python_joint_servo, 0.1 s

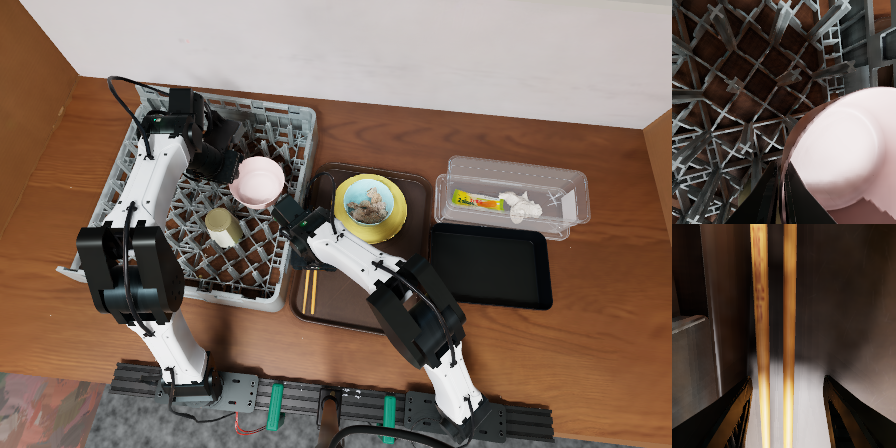R joints 50 127 91 -51 2 46, 293 65 18, 6 4 -100, 5 -100 -4, 48. L joints 7 114 96 -59 16 16, 437 257 138, 25 -24 -94, -21 -96 19, 4. Camera 41 7 899, 37 2 -93, 10 -100 2
right.servo_j([0.864, 2.212, 1.589, -0.882, 0.027, 0.796])
right.gripper.move(0.048)
left.servo_j([0.122, 1.996, 1.676, -1.031, 0.287, 0.274])
left.gripper.move(0.004)

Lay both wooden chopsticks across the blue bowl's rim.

right.servo_j([0.863, 2.215, 1.587, -0.883, 0.018, 0.793])
left.servo_j([0.117, 1.992, 1.668, -1.026, 0.281, 0.274])
left.gripper.move(0.000)
